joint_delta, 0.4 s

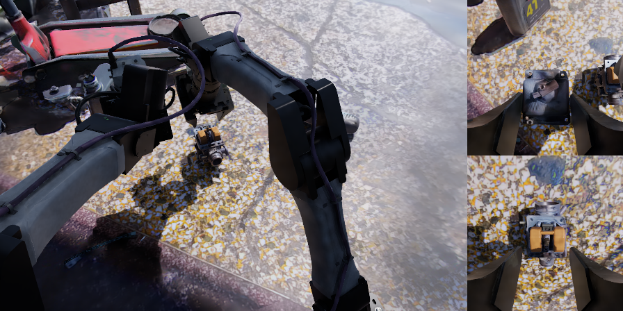R joints 14 121 111 -51 6 10, 482 -122 137, 48 1 -88, 3 -100 0, 56. L joints -35 97 79 -20 -30 -21, 422 25 206, 85 3 -53, 2 -100 -1, 56. Camera -123 7 750, 60 -20 -77, -31 -95 0

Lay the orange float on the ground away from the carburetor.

R501508453540500506499 L499503501499498500459
